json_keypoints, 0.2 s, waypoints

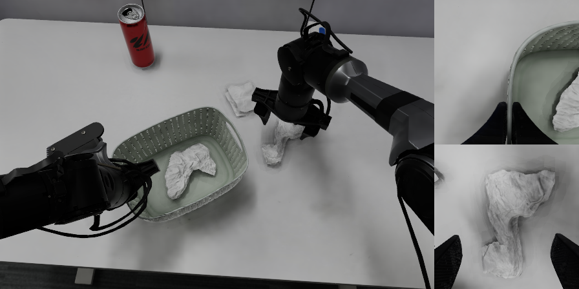R 384 -121 66, 7 -4 -100, -38 -93 1, 71. L 212 158 123, 34 5 -94, 51 -85 14, 3. Camera 24 -12 678, 45 3 -89, 8 -100 0
{"right": {"points": [376.1, -116.9, 185.5, 401.4, -79.3, 65.4, 366.9, -163.6, 66.3]}, "left": {"points": [171.2, 151.3, 235.3, 218.1, 148.0, 124.3, 206.2, 167.8, 121.1]}}

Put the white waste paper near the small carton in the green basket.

{"right": {"points": [373.6, -115.1, 146.2, 398.7, -77.3, 25.9, 363.5, -162.7, 27.1]}, "left": {"points": [172.4, 151.5, 235.3, 217.5, 149.5, 123.7, 207.2, 166.5, 121.0]}}
